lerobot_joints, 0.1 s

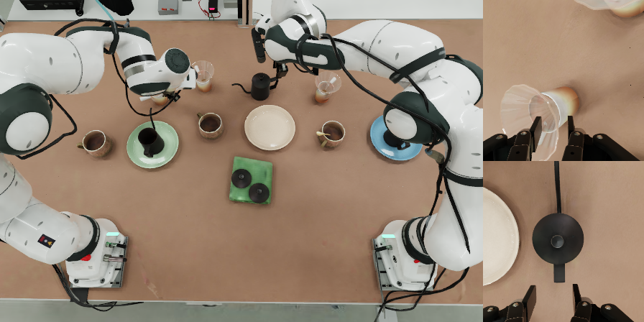R joints 31 43 5 -75 -4 118 -64, 609 -108 134, 0 0 -100, 98 19 0, 46. L joints -27 18 -2 -125 50 137 -29, 541 336 103, 31 39 -87, -55 -67 -50, 34. Camera -92 12 1041, 35 1 -94, 1 -100 -1
{"right_j1.pos": 31.2, "right_j2.pos": 43.3, "right_j3.pos": 4.8, "right_j4.pos": -75.0, "right_j5.pos": -4.4, "right_j6.pos": 118.3, "right_j7.pos": -63.6, "right_grip.pos": 52, "left_j1.pos": -27.1, "left_j2.pos": 18.0, "left_j3.pos": -2.2, "left_j4.pos": -124.9, "left_j5.pos": 49.5, "left_j6.pos": 137.0, "left_j7.pos": -28.8, "left_grip.pos": 39}

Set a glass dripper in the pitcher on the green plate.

{"right_j1.pos": 31.1, "right_j2.pos": 43.3, "right_j3.pos": 4.9, "right_j4.pos": -74.9, "right_j5.pos": -4.4, "right_j6.pos": 118.2, "right_j7.pos": -63.6, "right_grip.pos": 52, "left_j1.pos": -27.1, "left_j2.pos": 17.8, "left_j3.pos": -2.2, "left_j4.pos": -125.2, "left_j5.pos": 49.4, "left_j6.pos": 136.9, "left_j7.pos": -28.7, "left_grip.pos": 39}
